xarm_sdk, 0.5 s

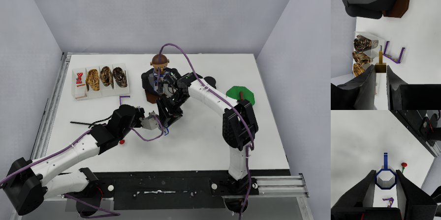R 244 -7 126, -24 56 -79, -38 70 61, 36. L 288 123 172, 79 -37 -49, -59 -24 -77, 16. Camera -170 17 962, 50 -3 -87, -2 -100 3
right.set_servo_cartesian([244.1, -7.0, 126.3, 142.7, 2.5, -153.7])
right.set_gripper_position(330)
left.set_servo_cartesian([287.8, 123.3, 171.8, -122.3, -24.0, -100.8])
left.set_gripper_position(146)

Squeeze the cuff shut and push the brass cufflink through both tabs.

right.set_servo_cartesian([259.5, 2.6, 159.8, 129.7, -0.3, -169.8])
right.set_gripper_position(0)
left.set_servo_cartesian([261.2, 103.7, 174.8, -118.8, -0.4, -112.6])
left.set_gripper_position(0)
